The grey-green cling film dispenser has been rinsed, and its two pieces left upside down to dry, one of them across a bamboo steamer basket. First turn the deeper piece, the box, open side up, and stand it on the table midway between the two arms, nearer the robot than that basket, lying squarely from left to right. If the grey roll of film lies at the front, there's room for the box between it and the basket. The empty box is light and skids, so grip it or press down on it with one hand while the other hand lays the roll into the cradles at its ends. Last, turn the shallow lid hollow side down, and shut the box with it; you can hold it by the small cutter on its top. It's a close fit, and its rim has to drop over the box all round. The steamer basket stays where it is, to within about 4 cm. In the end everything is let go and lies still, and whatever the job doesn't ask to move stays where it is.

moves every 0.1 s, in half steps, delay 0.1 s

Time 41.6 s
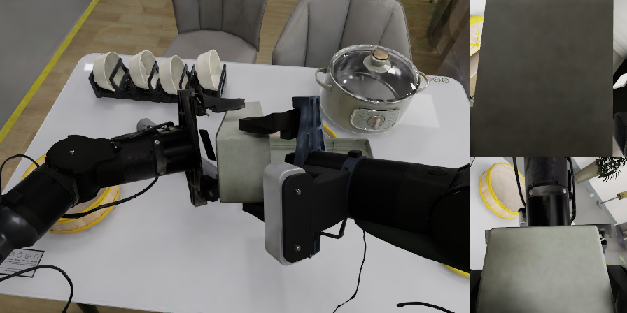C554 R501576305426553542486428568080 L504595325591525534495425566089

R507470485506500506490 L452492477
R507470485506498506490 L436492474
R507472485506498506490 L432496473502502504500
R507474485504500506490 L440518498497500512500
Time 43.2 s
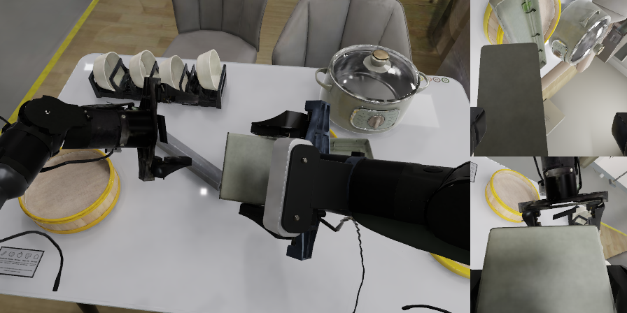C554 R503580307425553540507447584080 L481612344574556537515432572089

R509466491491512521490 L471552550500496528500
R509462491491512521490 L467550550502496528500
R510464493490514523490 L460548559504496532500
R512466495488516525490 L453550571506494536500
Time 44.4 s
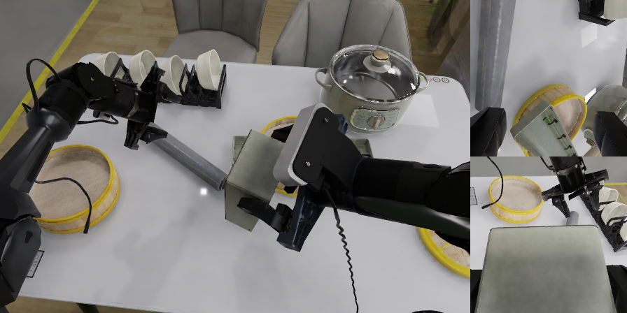C554 R508586312424552540537484591080 L464635372540582540538445574061

R510474501482518527490 L464568527499506542500
R510472501486518525490 L469566518497508540500
R510474501484520525490 L476568504495510538500
R510476501482520527490 L480570493492510537500
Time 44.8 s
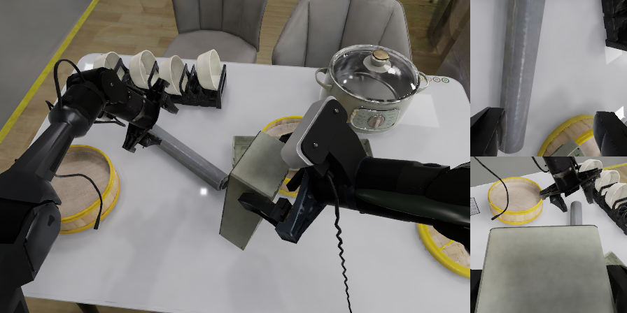C554 R510589313425552541547499588080 L460648374527590534548457577061

R510474501484518525490 L485556489494510532500
R510476503482520527490 L485542489496510526500
R510480505478522530490 L485528489499510522500
R513486507472526530490 L483514493501508518500
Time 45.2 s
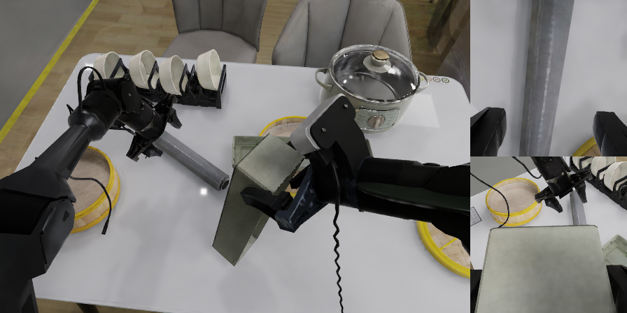C554 R513593315425551542556517581080 L461656372521594528553466577061

R515488507470528532490 L484506495503508516500
R515488507470528532490 L482500497505506516500
R512490505470528532490 L482498499507506516500
R513490507470528532490 L484498499507506514500
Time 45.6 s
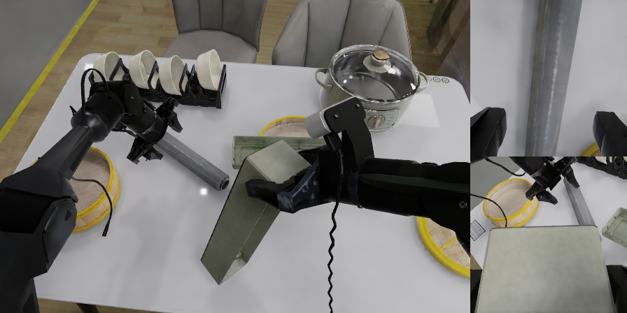C554 R516598318426551543565539565080 L461657372520594526554467578061

R513492507470528530490 L484496499507508514500
R513494507470528530490 L484494501507508514500
R512494505470528530490 L484494501507508514500
R512496503470528530490 L484494501507508514500
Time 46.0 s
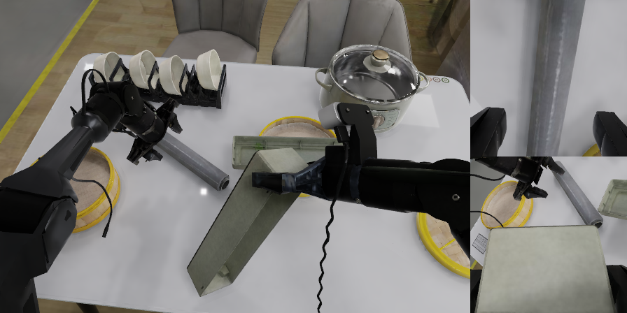C554 R520605320428552545569558544080 L460657371520595526554467578061

R512496503470528530490 L484494501507508514500
R510498503470528530490 L484494501507508514500
R510500503470530530490 L484494501507508514500
R510500503470530530490 L486494501507506512500
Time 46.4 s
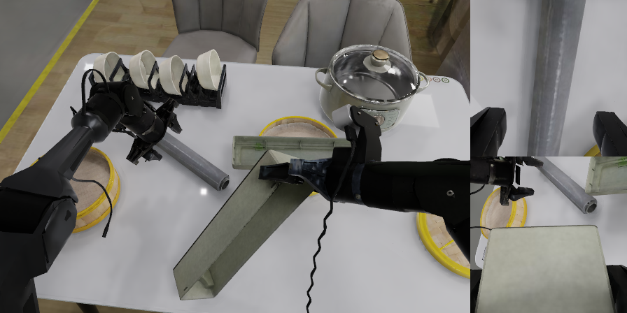C554 R523612322430554547567571519080 L460658371518595526555468577061

R510500503470530530490 L490492501507504508500
R508502501468528530490 L496492502506502504500
R508502499468528530490 L498490504506502504500
R508504497468528528490 L498490504
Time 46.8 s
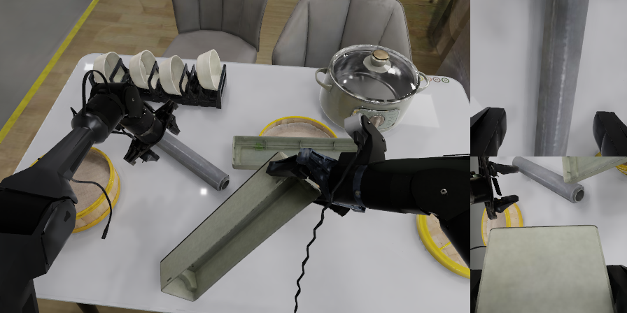C554 R526619323432556548560580492080 L459658371516595527557469576061

R508504497468528528490 L498490504
R506506496468528528490 L498490504
R506506496468530528490 L498490504
R504506494468530528490 L498492502
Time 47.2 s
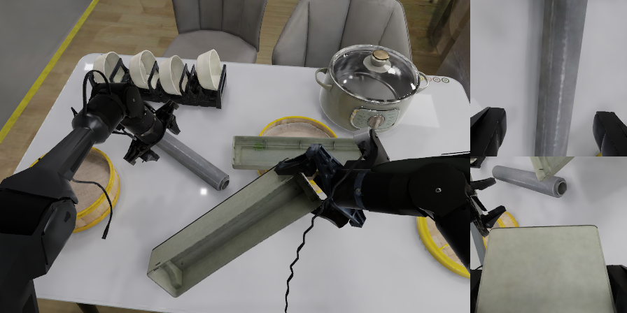C554 R529627323435559548548581466080 L459657371515595528558469576061

R504506494468528528490 L498496502
R503508492468528528490
R503508492468528528490
R501508490466528526490
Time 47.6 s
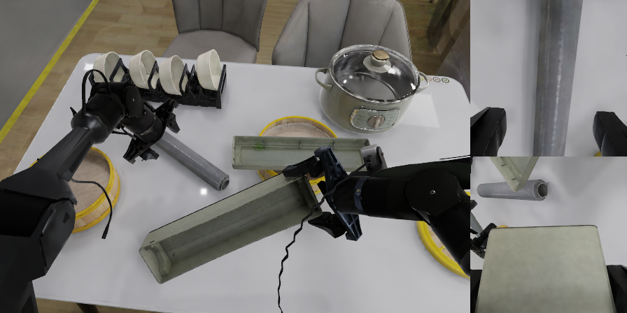C554 R532634322438562548532576443080 L459657371515595529558468575061

R501508490466528526490
R502510494470530524490
R502508496473528522490
R500500498481522519490
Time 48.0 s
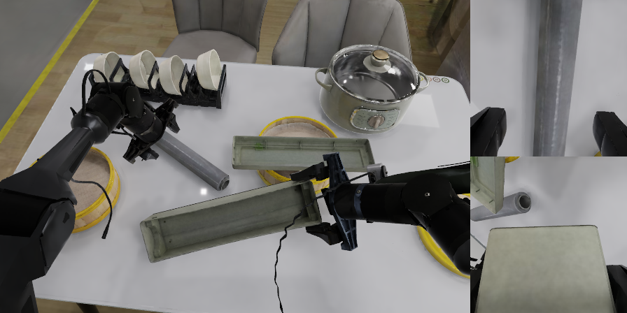C554 R534642322442566547514565425080 L459657371515595529558468575061

R498492498487516517490
R496486498491512515490
R494482498493510513490
R494480498495508512490
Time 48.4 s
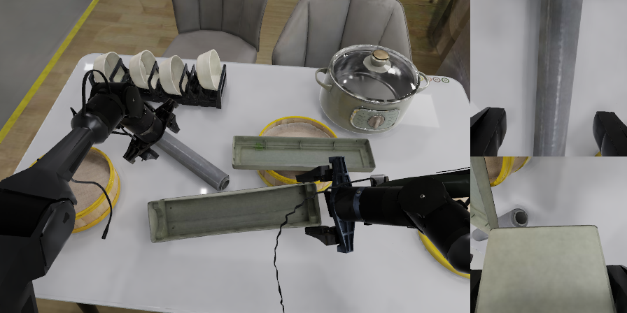C554 R535645323445568548504560420080 L458657371515595529558468575061

R494480496495506512490
R494480494495504510490
R492478495497504510490
R492476495497504510490
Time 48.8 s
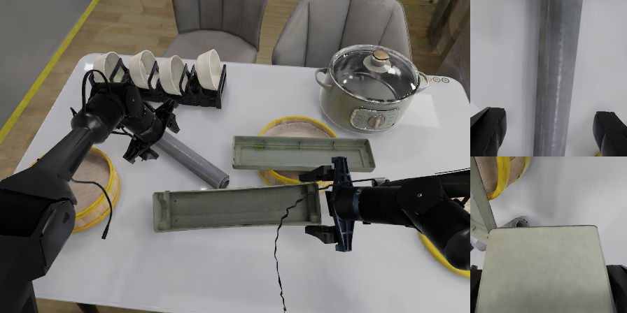C554 R536648324447569549499557418080 L458657371515595529558468575061

R489472493499500510490
R487470491501498510490
R487468489503496510490
R487466489503496510490
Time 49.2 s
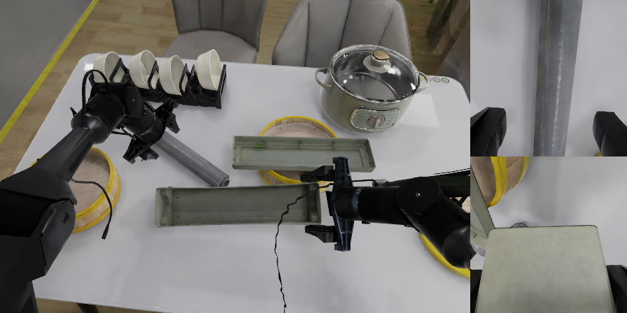C554 R537648325447570549496555417080 L458657371515595529558468575061

R485466487503496508490
R485466487503496508490
R485464487503496508490
R483466487503494508490
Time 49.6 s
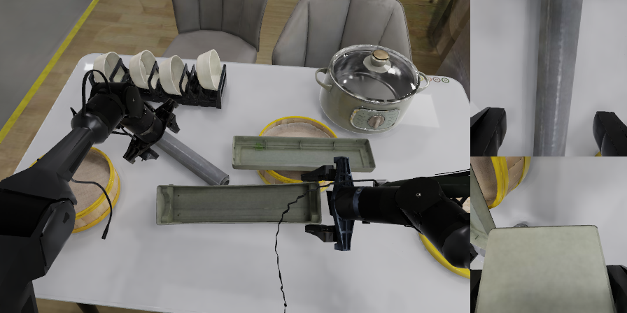C554 R537648325448570549495555417080 L458657371515595529558468575061

R483466485503494508490
R483466485505492508490
R483466485505492508490
R485466485505492508490
R485464487503494508490
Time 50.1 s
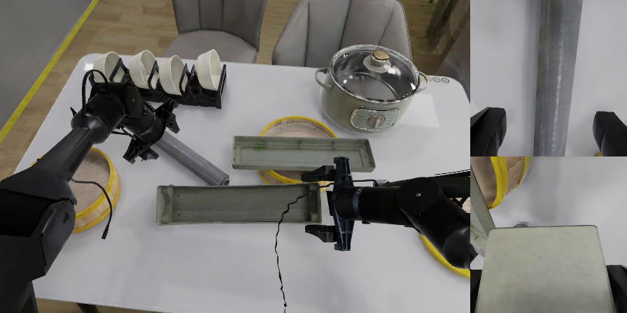C554 R537649325448570549496555417080 L458657371515595529558468575061

R500500500500500500490
hold
R498492496
R489476491502494504490
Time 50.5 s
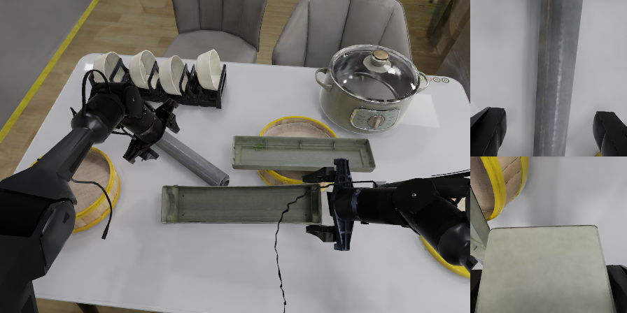C554 R539652326451572549495554416080 L458657371515595529558468575061

R487468489504494506490
R487468487504494506490
R485466487504492506490
R485466487504492506490
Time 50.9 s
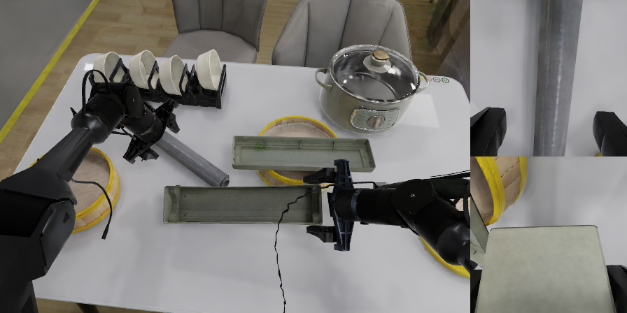C554 R539653326451572550495554416080 L458657371515595529558468575061

R485466487504492506490
R485466487504492506490
R481468485499492510490
R477470482493492513490
R470484478477490518490
R466500476465488522490
R466516472455488523490
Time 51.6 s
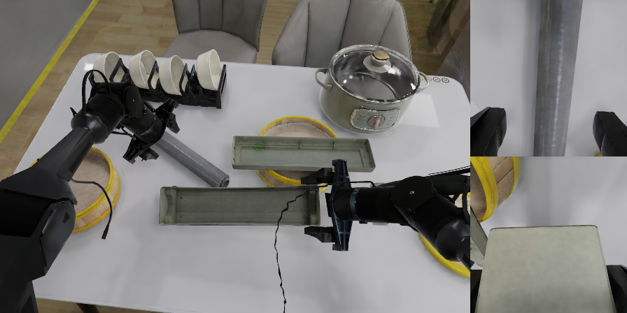C554 R536654325447573542493546411080 L458657371515595529558468575061

R468524470451490523490
R468522472454492525490 L500504502
R468518474456492525490 L502508504
R470506478467492522490 L507522514
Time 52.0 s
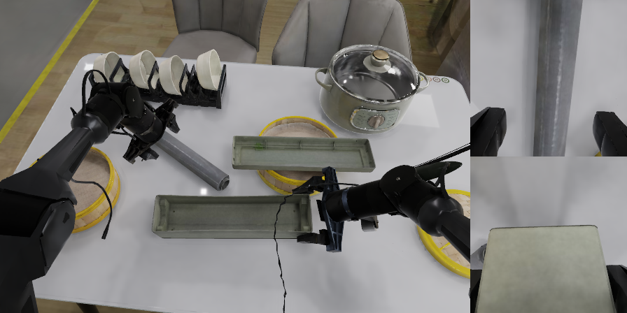C554 R534663323440577523492522403080 L459657372515595529558468575061

R471494482481492521490 L512534523502502500500
R475490484491494517490 L518548531502504500500
R479492485497494514490 L522550535504506500500
R483496485499494512490 L524548532504506498500
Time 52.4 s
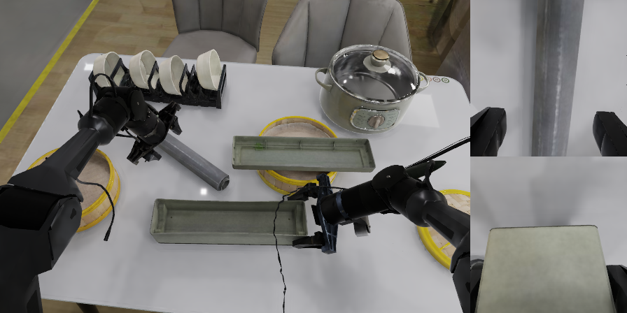C554 R532668323438576517491515402080 L460664375515595529559468574061

R487500483499496510490 L524544530502506498500
R485492483499496510490 L520528523
R485484485499496512490 L517516515
R485482485497496510490 L515504509
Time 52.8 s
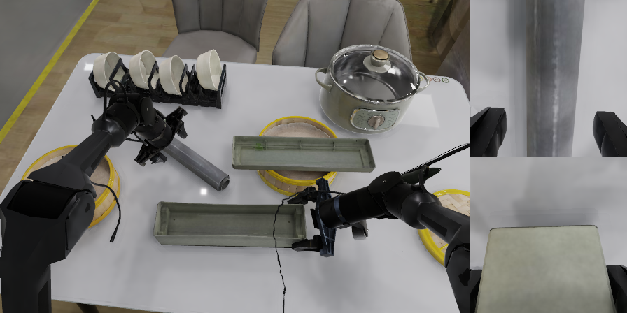C554 R533673324439577519490516402080 L461670378515595529561468573061

R487486483497494508490 L513498507
R491490483496496506490 L512496505
R493494482496496504490 L512496503
R493494482496496504490 L512496503
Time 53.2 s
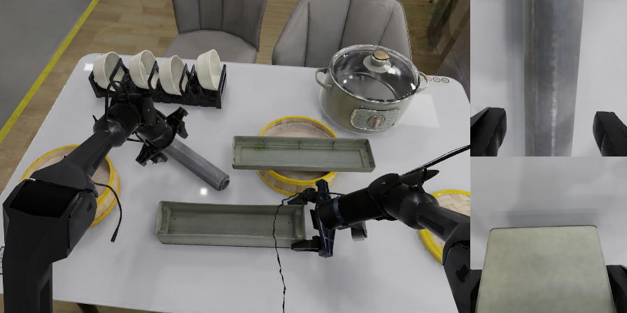C554 R533674323439577519489515402080 L461670379515595529561468573061

R493496484496494504490 L512496503
R495498486498494502490 L512496503
R497500486498496502490 L512496503
R497498486 L510498503
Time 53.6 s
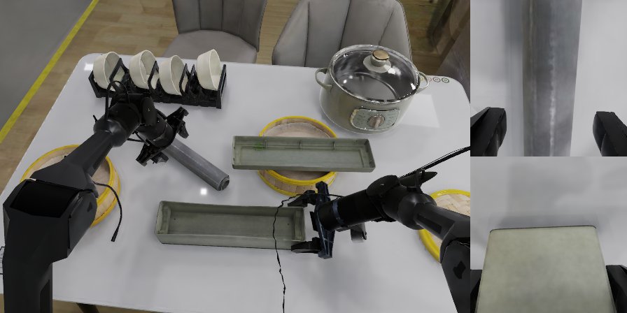C554 R533675323440578518488514402080 L462670379516594529561468572061

R497500486498494500490 L506498502
R499506486
R499504486
R499504486
R499504486
R499504486
R499504486
R497504486
R499504486
R499504486
R499504486
R499504486
R499504486
R499504486
R499504486
R499504486 L500504500
R499504486 L500506500
R499504486 L502518502
R499504486 L502528502498498500500
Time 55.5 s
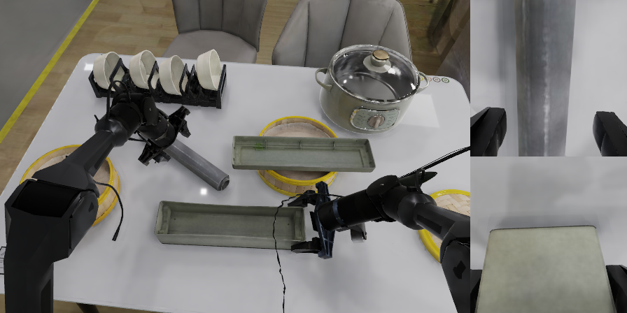C554 R533675323440578518488514402080 L463670380516594530561467572060

R499504486 L504534502
R499504486 L504534502
R499504486 L504528502
R499504486 L502520502498500502500
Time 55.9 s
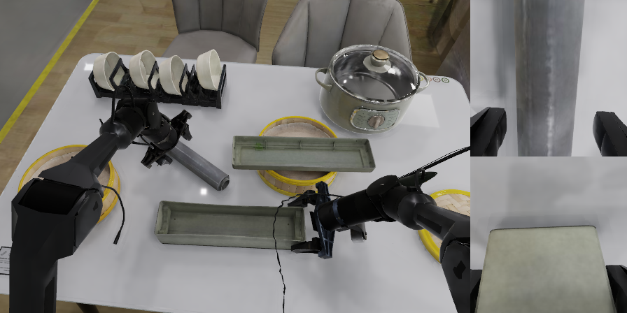C554 R533675323440578518488514402080 L463675380516594529561467573060

R499504486 L502516502
R499504486 L502514504
R499504486 L502514506
R499504486 L500510506
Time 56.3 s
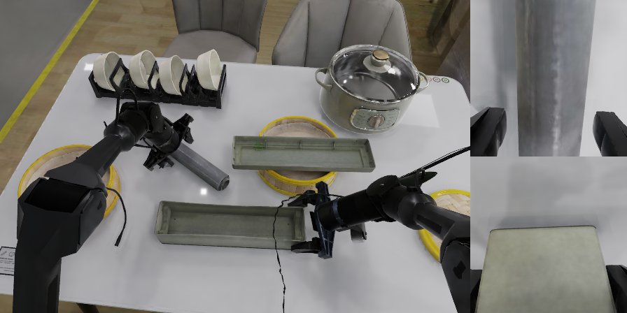C554 R533675323440578518488514402080 L464678380516595528561468573060

R499504486 L500506504
R499504486 L500504504
R499504486
R499504486
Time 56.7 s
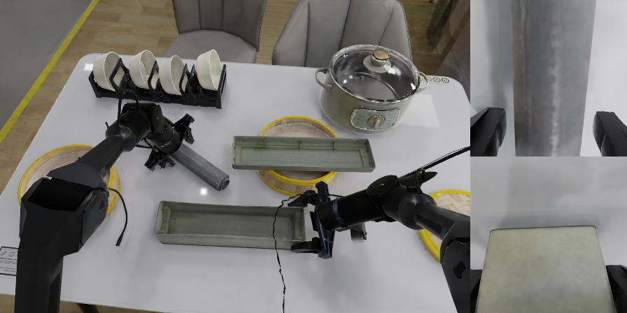C554 R533675323440578518488514402080 L464679381516595528561468572060

R499504486
R499504486
R499504486
R499504486
R499504486 L498504498
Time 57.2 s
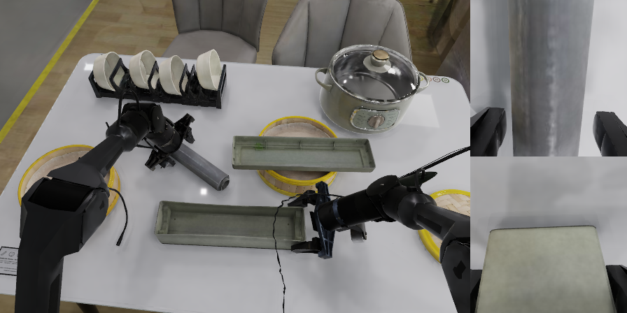C554 R533675323440578518488514402080 L464679381516594529561468573060

R499504486
R499504486
R499504486
R499504486
R499504486
R499504486
R499504486 L500502498498500500460
R499504486 L500502498498500500460
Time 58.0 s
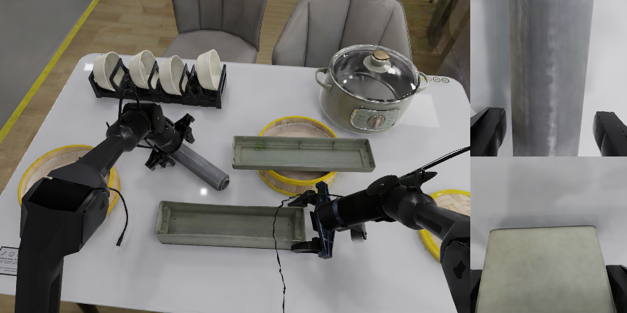C554 R533675323439578518488514402080 L464679381516595528561468573047

R499504486 L500498498500500500460
R499504486 L500498498500500500460
R497504486 L500498498500500500460
R499504486
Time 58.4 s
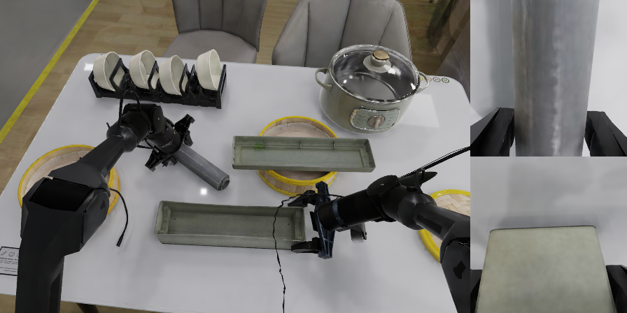C554 R533675323439578518488514402080 L464679381516595529561468573047

R499504486
R499504486
R499504486
R497504486
R499504486
R499504486
R499504486
R497504486
R499504486
R499504486
R499504486
R499504486
R497504486 L498496498
R497504486 L494494494
R499504486 L481486485
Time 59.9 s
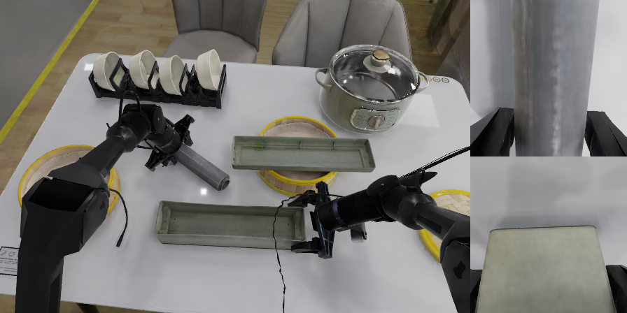C554 R533675323439578518488514402080 L464680381515595528561468573047

R499504486 L468476478
R499504486 L458462473
R499504486 L454448473
R499504486 L459418481506498496490
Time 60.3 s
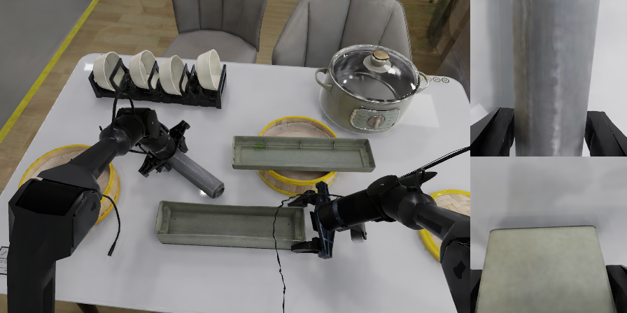C554 R533675323439578518488514402080 L459679374514596524562473574047

R499504486 L471392486510498495490
R499504486 L483376491510500495490
R499504486 L489374489510500495490
R499504486 L502386494514510499490
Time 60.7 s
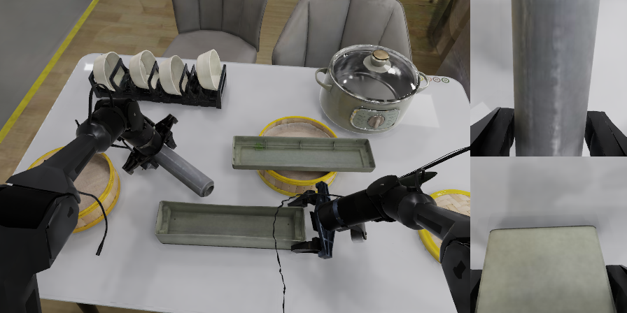C554 R533675323439578518488514402080 L456665369515596524562472573047

R499504486 L512394503518516503490
R499504486 L531408510524528506490
R499504486 L543418513529536510490
R499504486 L555426510531544512490
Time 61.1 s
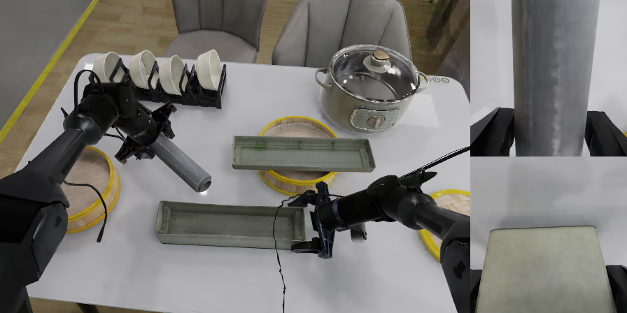C554 R533675323439578518488514402080 L458654368515595529571470563047

R499504486 L557428508531546514490
R497504486 L555428508531546514490
R497504486 L555428508531544514490
R499504486 L552430504531544514490
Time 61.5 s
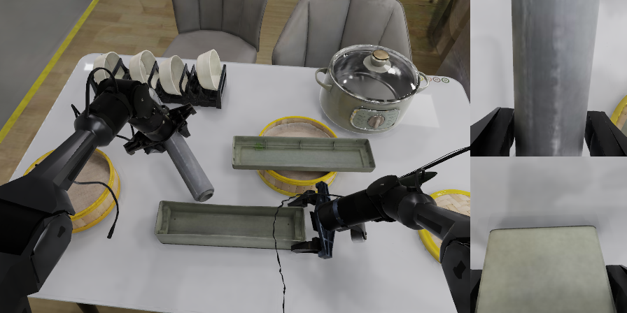C554 R533675323439578518488514402080 L467648367515593534587471540047

R499504486 L552432500531544514490
R497504486 L550434499529546516490
R497504486 L550436497529546516490
R499504486 L548440495529546516490
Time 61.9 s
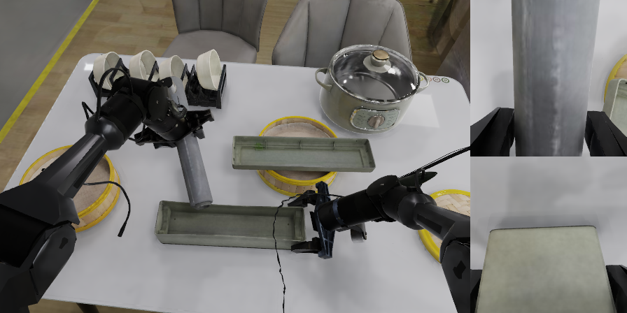C554 R533675323439578518488514402080 L475644364516591537597478514047

R499504486 L546442493529546516490
R499504486 L545444491529546516490
R499504486 L543450489527546516490
R497504486 L541456487525546516490
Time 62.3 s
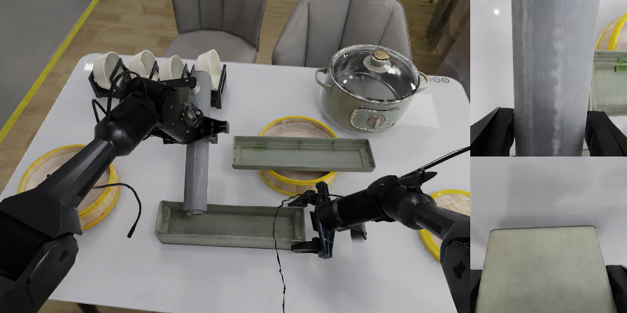C554 R533675323439578518488514402080 L482640360517590541598487486047

R499504486 L539458485525546516490
R499504486 L537462483523544518490
R497504486 L535464482523544518490
R499504486 L535468482523546518490
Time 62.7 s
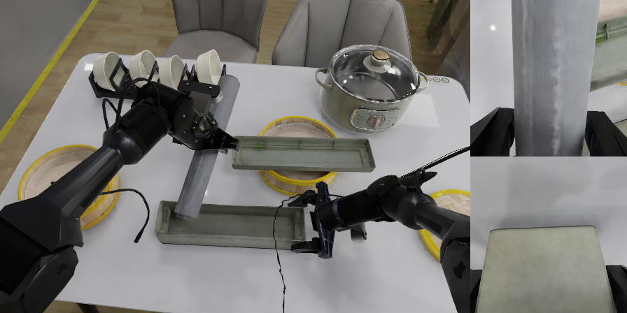C554 R533675323439578518488514402080 L487638354518589541592500461047

R499504486 L533472482523546518490
R497504486 L531476480521546519490
R497504486 L529478482521544519490
R499504486 L527482480521544519490
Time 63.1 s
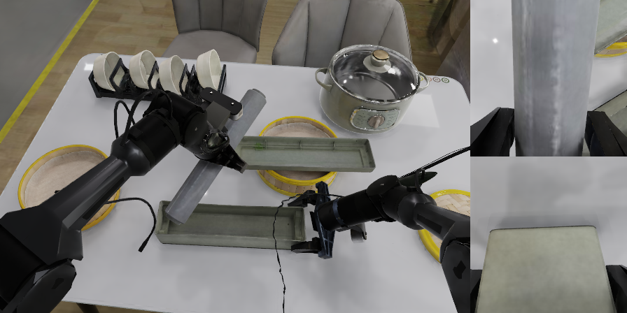C554 R533675323439578518488514402080 L492639348518589541578512439047

R499504486 L525484480519544521490
R499504486 L523490480519546521490
R499504486 L521494481517546521490
R497504486 L515502479515544521490
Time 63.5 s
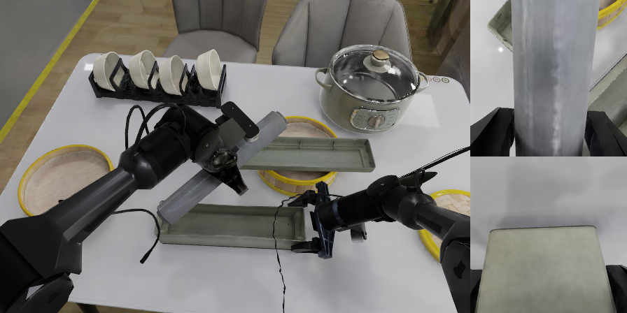C554 R533675323439578518488514402080 L494641342516590540558524422047

R497504486 L513506481515544521490
R499504486 L511510481514544523490
R499504486 L509516481514544523490
R499504486 L505520482512542523490
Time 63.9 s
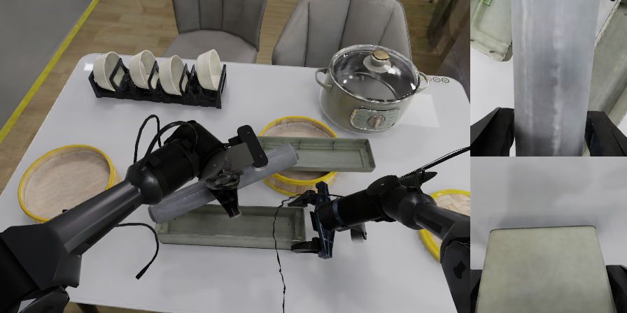C554 R533675323439578518488514402080 L494646335512592537533531411047

R497504486 L501522484509538519490
R499504486 L501516492509530515490
R499504486 L500510498509524511490
R497504486 L500506502509518509490
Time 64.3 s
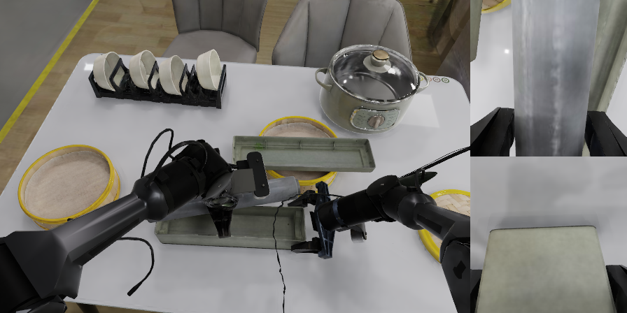C554 R533675323439578518488514402080 L493652330508593535513533407047

R499504486 L500504504507516508490
R499504486 L502504506506514506490
R499504486 L503502508506512504490
R499504486 L503502508506512504490
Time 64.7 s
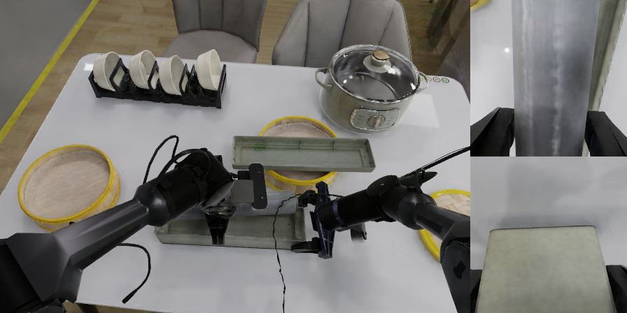C554 R533675323439578518488514402080 L492654328506594533505533406047

R499504486 L503502508506510504490
R497504486 L503500508506510504490
R499504486 L505496510506508502490
R499504486 L505494512506506502490
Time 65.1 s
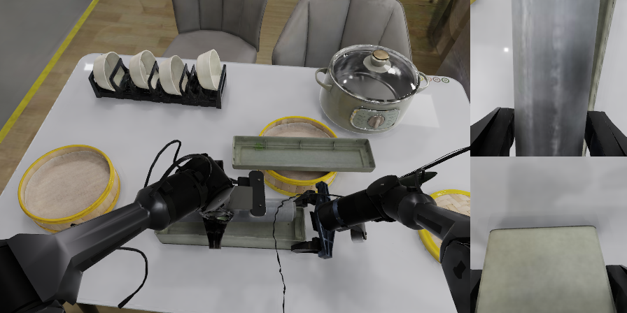C554 R533675323439578518488514402080 L491656327505594533500533405047

R499504486 L507490516508504499490
R497504486 L507490516508502499490
R499504486 L507490516506502498490
R499504486 L507490514506502498490
